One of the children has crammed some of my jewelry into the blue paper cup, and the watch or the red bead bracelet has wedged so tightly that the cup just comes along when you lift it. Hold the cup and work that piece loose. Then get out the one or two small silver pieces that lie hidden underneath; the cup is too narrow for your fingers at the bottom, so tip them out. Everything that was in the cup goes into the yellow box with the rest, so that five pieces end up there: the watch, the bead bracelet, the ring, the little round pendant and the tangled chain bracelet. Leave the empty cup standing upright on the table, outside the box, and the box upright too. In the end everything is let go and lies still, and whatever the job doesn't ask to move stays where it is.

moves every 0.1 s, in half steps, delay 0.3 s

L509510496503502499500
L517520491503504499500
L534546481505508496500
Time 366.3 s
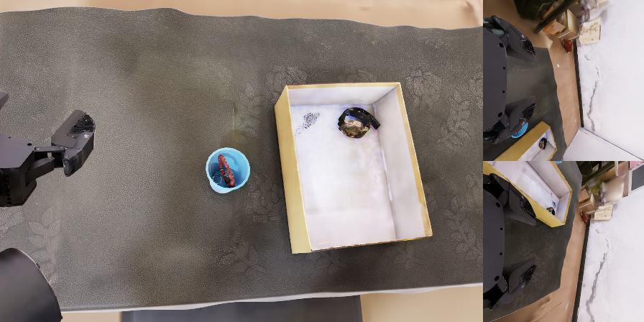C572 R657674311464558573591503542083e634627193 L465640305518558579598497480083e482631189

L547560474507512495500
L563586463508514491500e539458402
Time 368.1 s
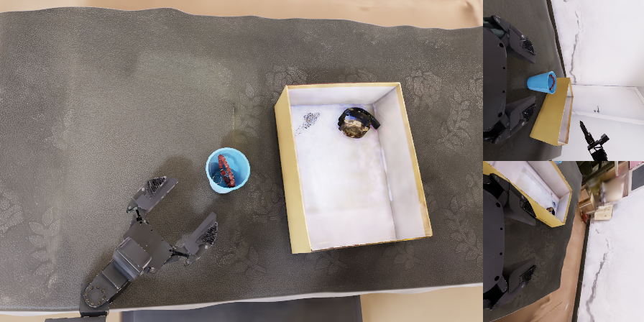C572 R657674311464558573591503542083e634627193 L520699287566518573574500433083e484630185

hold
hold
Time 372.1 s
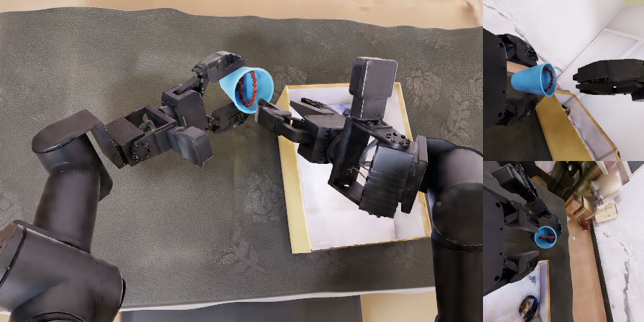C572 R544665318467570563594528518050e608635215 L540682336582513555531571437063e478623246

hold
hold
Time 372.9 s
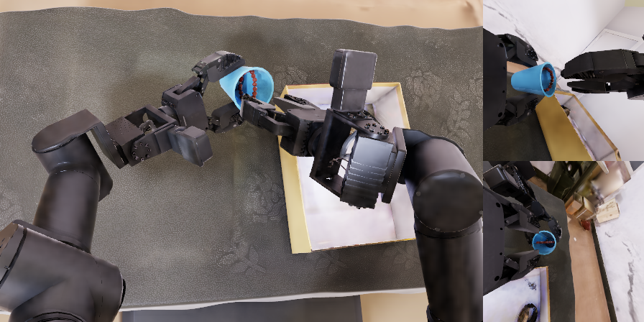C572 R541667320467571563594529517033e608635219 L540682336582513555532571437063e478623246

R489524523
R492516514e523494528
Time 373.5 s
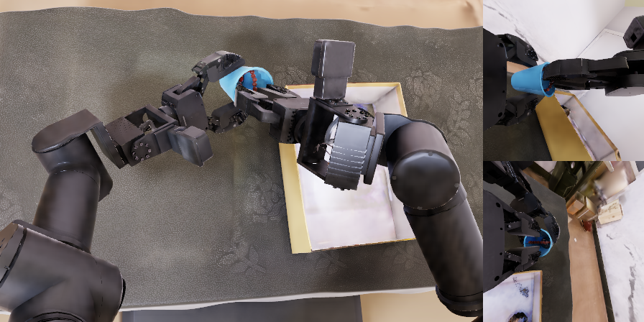C572 R539673327467571563594526520025e615634229 L540682336582513555532571437063e478623246

R500502500500500500494e532492521
R501500498501498498495
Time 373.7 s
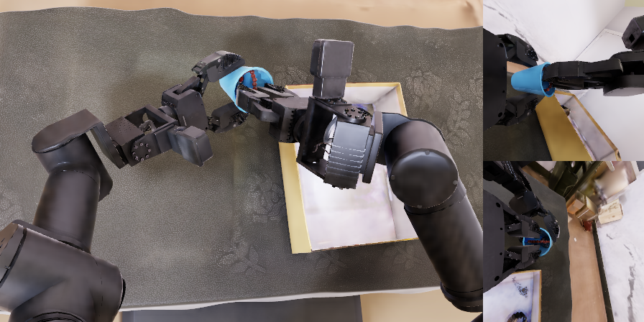C572 R538673327467571563594526520007e616633230 L540682337582513556532571437063e478623246

R502498497501500498495
R506490490
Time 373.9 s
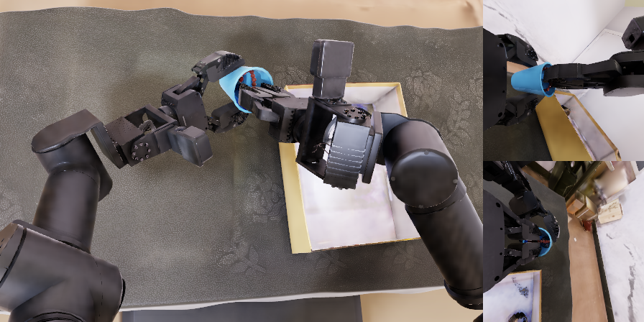C572 R538673327467571563594526520006e619633231 L540682337582513556532571437063e477623246

R508482482e536492510
R514470471e545490506 L496504502
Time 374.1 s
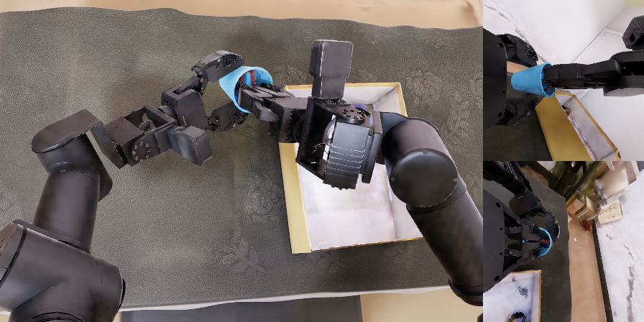C572 R538673327467571563595525521005e619632232 L540681336582513556532571437063e478623246

R514460464 L491506504
R514454460 L487508506
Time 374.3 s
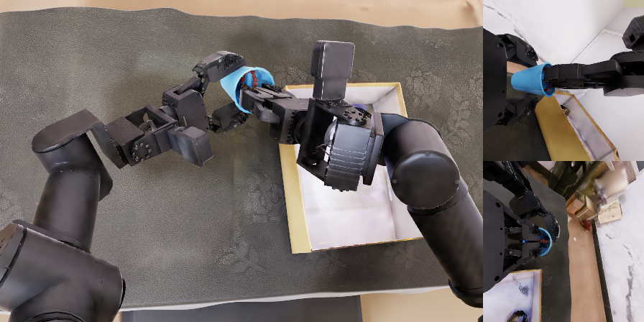C572 R540672325468571563595526519005e621632232 L541681336583512554531571437063e478623246

R520456458 L497500501
R519468467 L503498499
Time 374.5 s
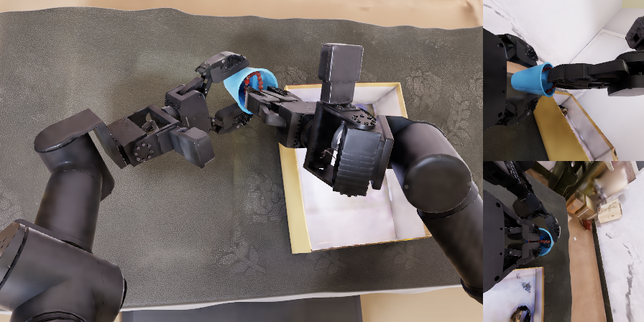C572 R541668322468571563595525520005e624632231 L540681336582513555531571437063e478623246

R511476477e531492499
R506492485e525492505
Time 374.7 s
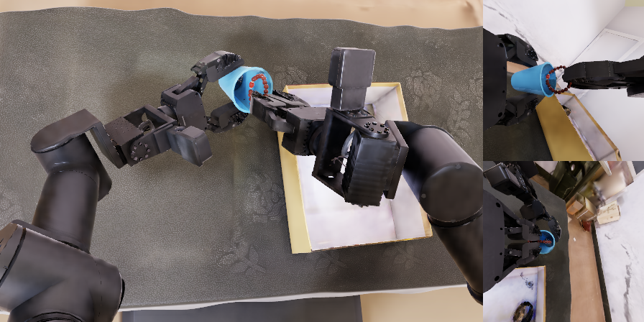C572 R543663318468571563595525520005e626632229 L540682336582513555532571437063e477623246

R501496494
hold
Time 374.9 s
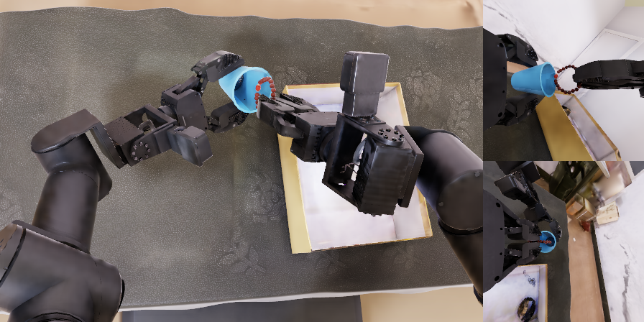C572 R544661316468571563595525520005e628631228 L540682336582513556532571437063e477623246

hold
hold
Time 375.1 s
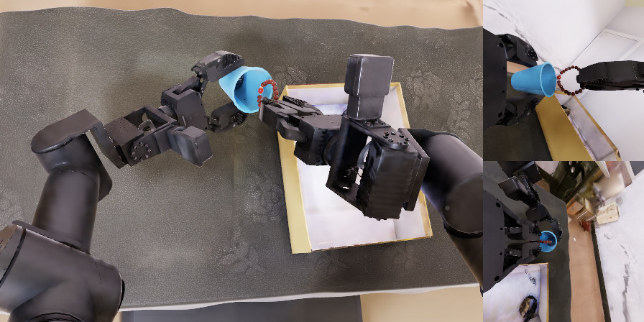C572 R544660316468570563595525520005e629631229 L540681336582513555532571437063e477623246

hold
hold
hold
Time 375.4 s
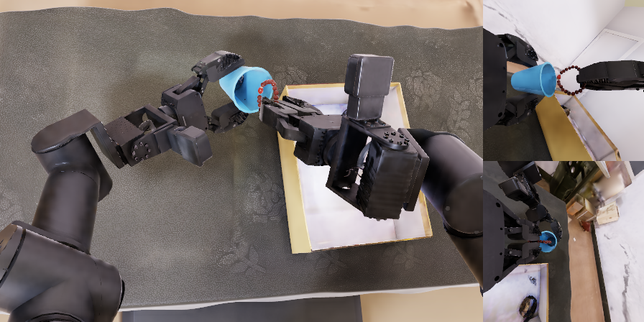C572 R544660315468570563595525520005e629631229 L540681336582513555532571437063e477623246

hold
hold
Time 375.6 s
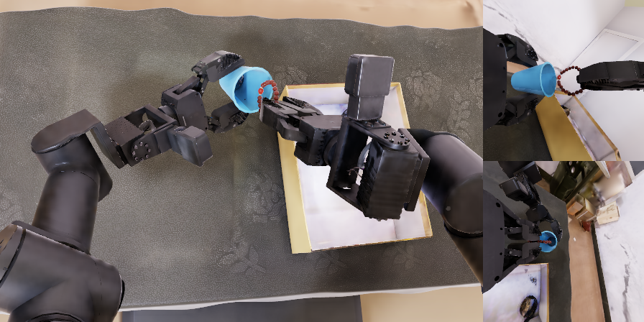C572 R544660315468571563595525520005e630631229 L540681336582513555532571437063e477623246

R510496492494500506495
R521492484489500510495
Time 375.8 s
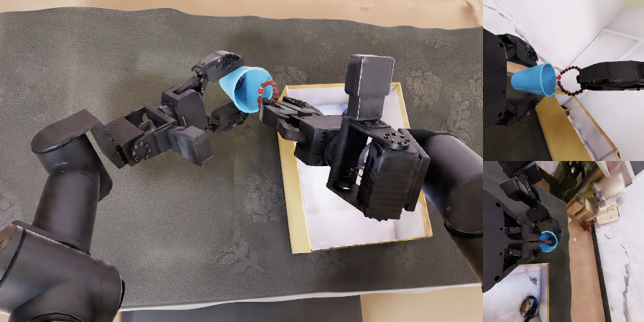C572 R544660315468571563595525520005e630631229 L540681336582513555532571437063e477623246

R553492473478500517495
R574496460471500522495
R602512465470502524495
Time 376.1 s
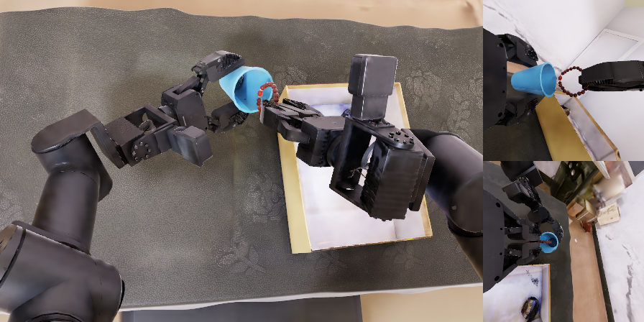C572 R546659314464572560593530519005e633630228 L540681336582513555532571437063e477623246

R607530460468502527495
R608560461467502525495
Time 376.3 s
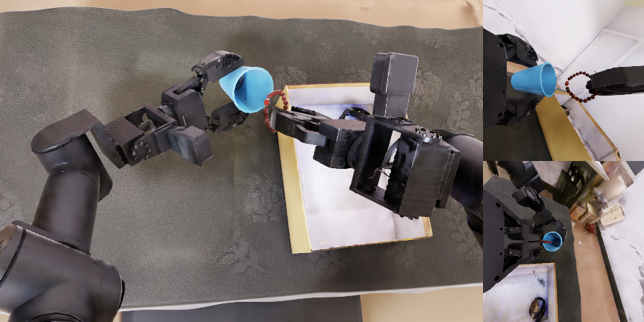C572 R552659309458574551590540516005e639628225 L540681336582513555532571437063e477623246

R599578461465502524495
R582598462466502522495
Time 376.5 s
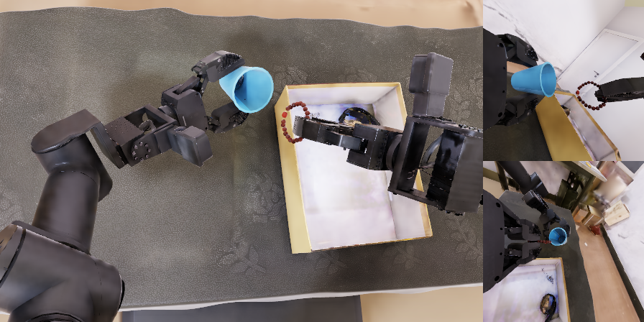C572 R561660305449574543585552512005e648624221 L540681336582513555532571437063e477623246

R568610468469502521495
R544618468477502516495
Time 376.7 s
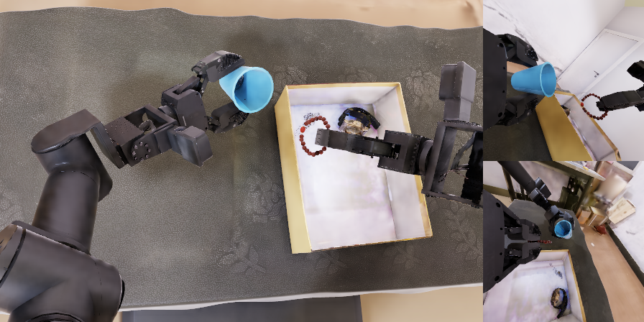C572 R570667301441574534579561506005e655620217 L540681336582513555532571437063e477623246

R532620473483502509495
R511602477490500506495
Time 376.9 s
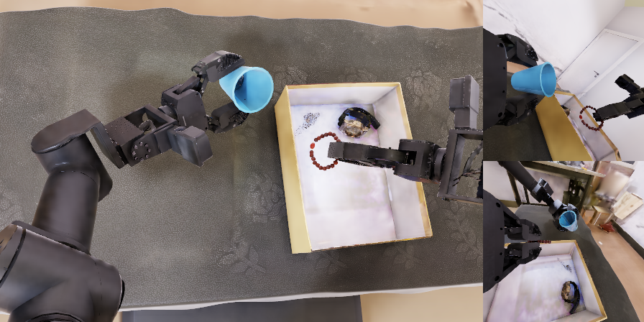C572 R576677298435571527574567499005e657618215 L540681336582513555532571437063e477623246

R506590482495500501495
R500560493
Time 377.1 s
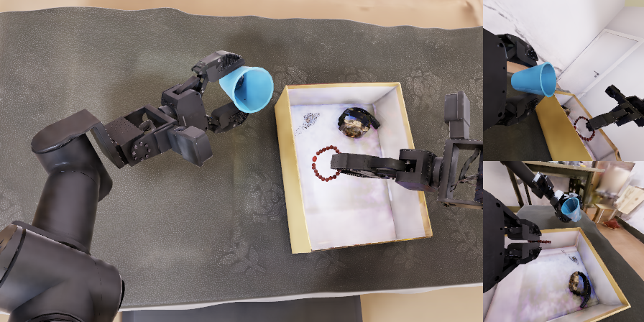C572 R580691295433570523571570495005e656619215 L540681336582513555532571437063e477623246

R499544495
R500524500
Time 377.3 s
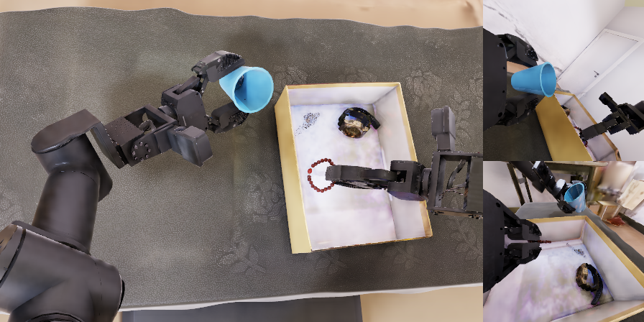C572 R580697294433570522571570495005e655620216 L540681336582513555532571437063e477623246

R500514500
R498506499499500502526
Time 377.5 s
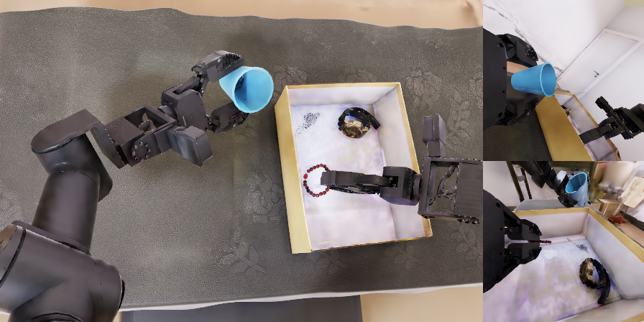C572 R580702293432570522571570494005e654620216 L540681336582513555532571437063e477623246

R498504499499500502526
R500504500500500500522
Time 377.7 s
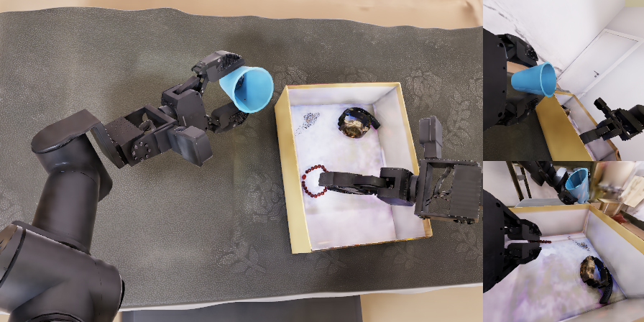C572 R580703293433571522571570494005e653621217 L540681336582513555532571437063e477623246

R500502500500500500510
hold
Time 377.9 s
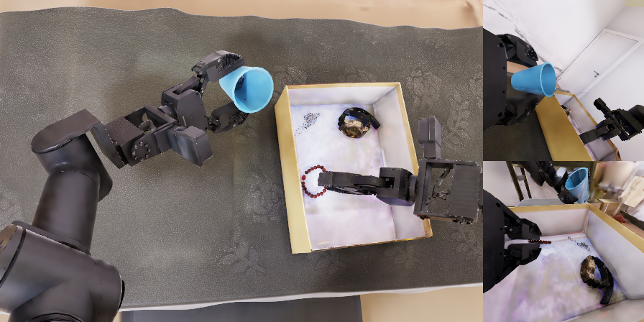C572 R580704293432570522571570494020e653621217 L540681336582513555532571437063e477623246

hold
hold
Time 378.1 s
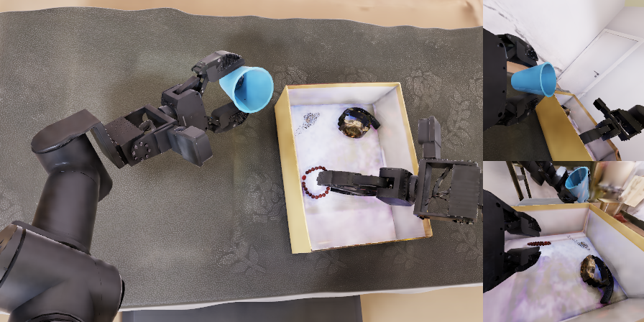C572 R580704293432570522571570494029e653621217 L540681336582513555532571437063e477623246

hold
R506494497
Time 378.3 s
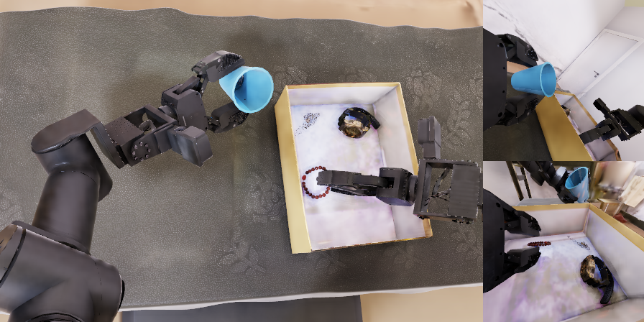C572 R580704293432570522571570494030e653621217 L540681336582513555532571437063e477623246

R512488495
R527468490 L501500498
R537452485 L505498496502500501490
R552426486 L522486483506502510490
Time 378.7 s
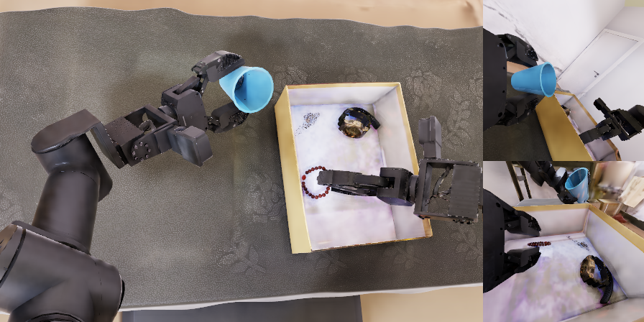C572 R581703294432570522571571494030e654620216 L540681336582513555532571437063e477623246

R560410484 L536476470509502519490
R566396490501502498500 L564460447516506528490
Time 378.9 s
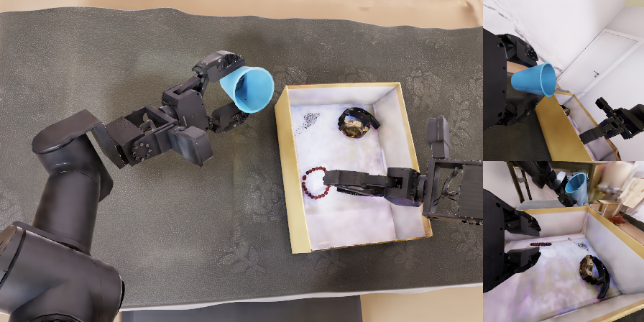C572 R584698292432570522570571493030e658618215 L540681336582513555532571437063e476624243

R566392495 L582458432519510534490
R572396507501508498500 L596456427522514538490
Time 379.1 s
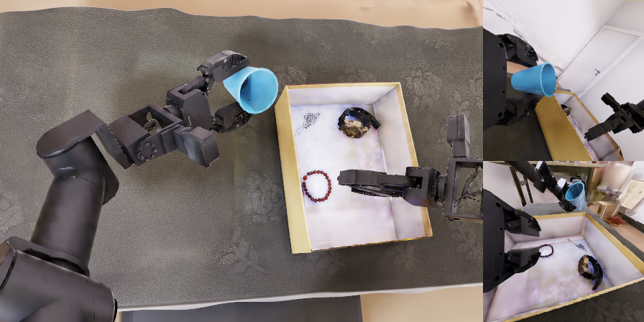C572 R590689291432570522570571493030e663613212 L544679335581517556526575439063e474627235

R580404517500516496500e537444473 L600460424522514541490
R589418527500522496500e527452470 L608470422523518544490
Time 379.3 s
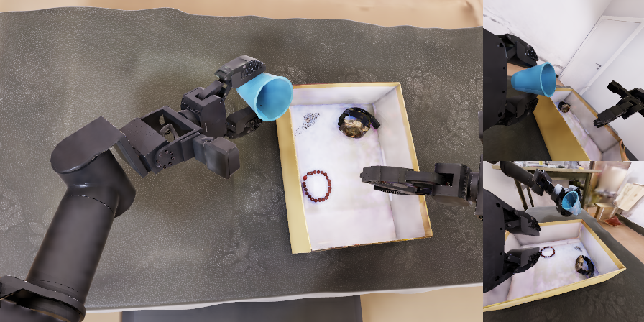C572 R596677290432569522570571492030e668606210 L552675329581524554514581443063e472629224

R594426537501526498500 L615480419523520544490e520508477
R585448536501524498500 L612498424524524546490e525508501
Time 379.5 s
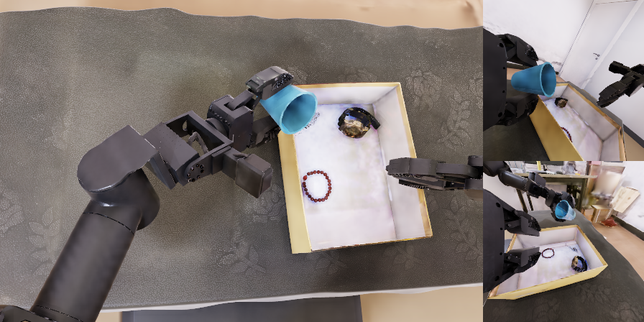C572 R604667292433570526570571488030e672601207 L560672322578532553498586450063e472631217

R573464534499520497500 L610512428524528546490
R546480520499512497500 L595534440522530545490
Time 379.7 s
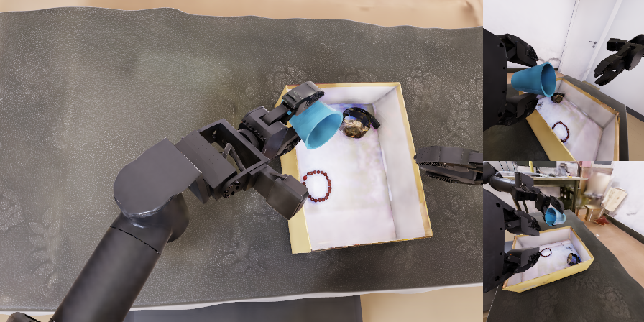C572 R612659296436570532568571483030e674597205 L571670315576541551480588457063e474632214

R530490513499508497500 L584552447522532545490
R511500502 L560570461520532542490
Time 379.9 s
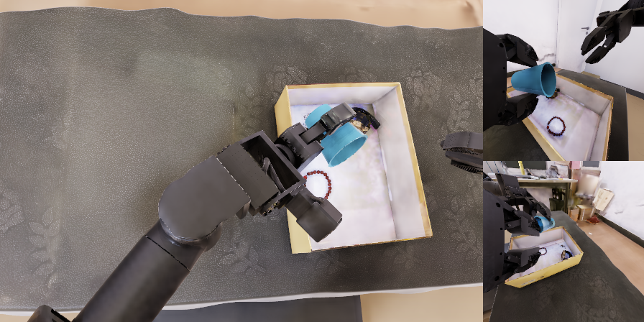C572 R619655299438570536567571478030e675594204 L581672308572551547461586467063e477632215

R504502500 L546574469520530537490
L526566483521528531490e509490556
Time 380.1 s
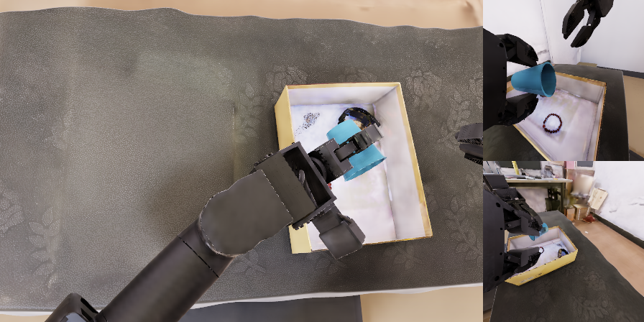C572 R622654301440570538567570476030e676593203 L589677303568559544445580478063e481633219

L522554483522530527490e502488557
L512538488528532523490
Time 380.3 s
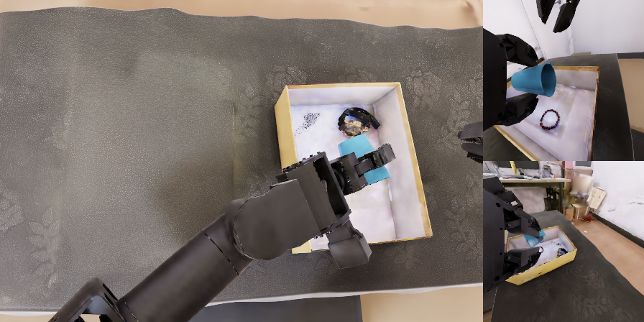C572 R623654301440570538567570476030e676593203 L594685300564564542433573490063e484633223

L510526487529534522490
L509516484529534522490
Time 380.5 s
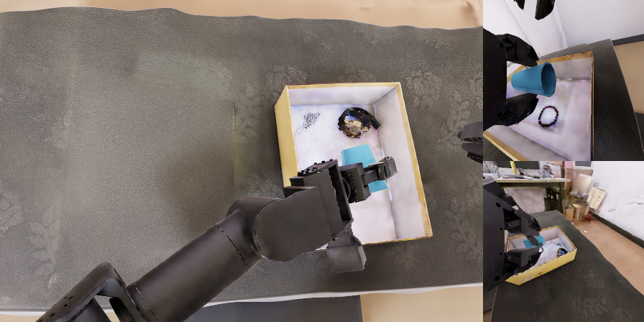C572 R623654301440570538567570475030e676593203 L596690298562567540426567502063e485632228

L510508487530532520490
L509502484530534520490
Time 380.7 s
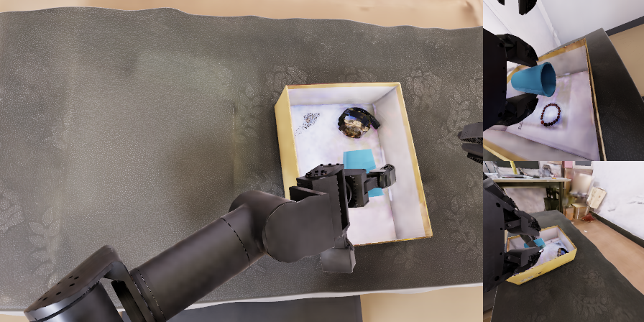C572 R623654301440571538567570475030e676593203 L598693296562568540423561518063e484631232

L507498483530534520490
L504494489531534518490
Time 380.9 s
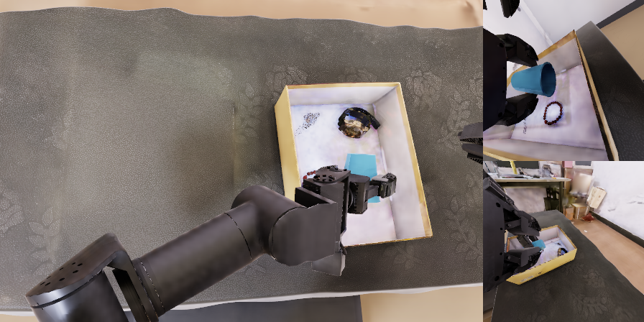C572 R623654301440571538567570475030e676593203 L598694296562568540421553532063e484630235

L504496486531534518490
L503498488527530518490
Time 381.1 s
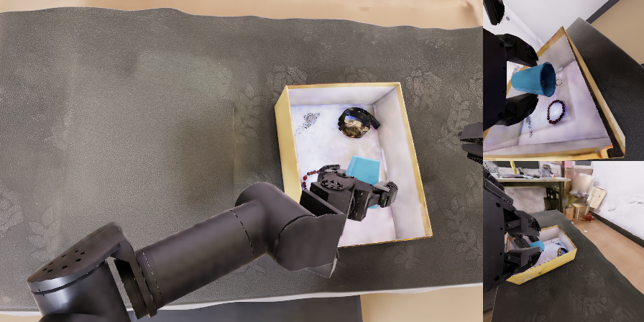C572 R623654301440571538567570475030e676593203 L599694294561568540422543546063e483629238

L504498489523526516490e495480536
L501498494517518510490
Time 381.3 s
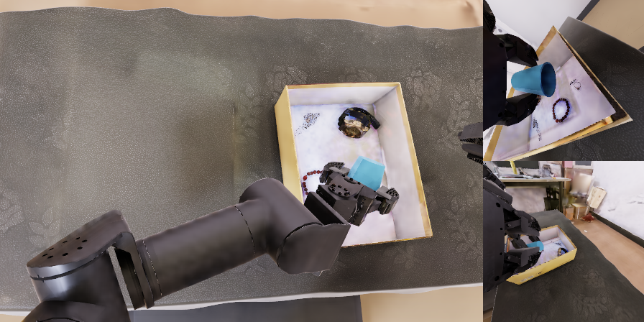C572 R623654301440571538567570475030e676593203 L600693293562568540426532559063e483627241

L499498497512514507490
L498502499505506503490
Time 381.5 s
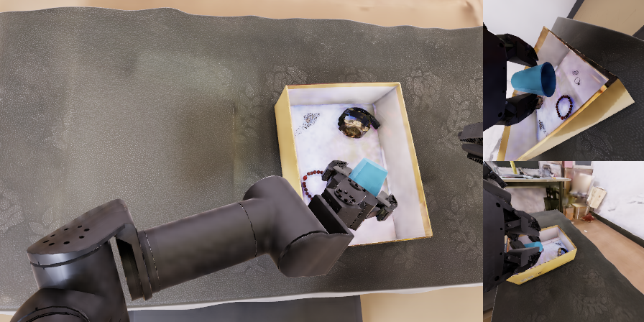C572 R623654301440571538567570475030e676593203 L600693291562568540431524568063e482625244

hold
hold
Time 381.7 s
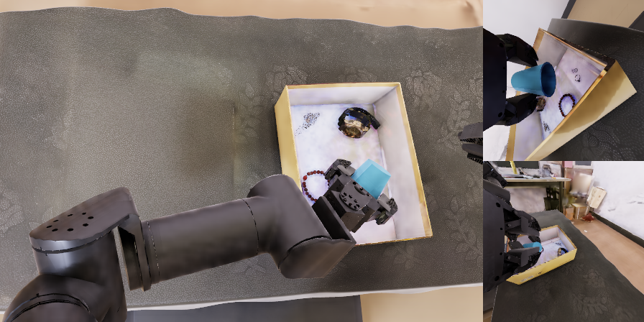C572 R623654301440571538567570475030e676593203 L600693291562568540433519572063e482624246

hold
hold
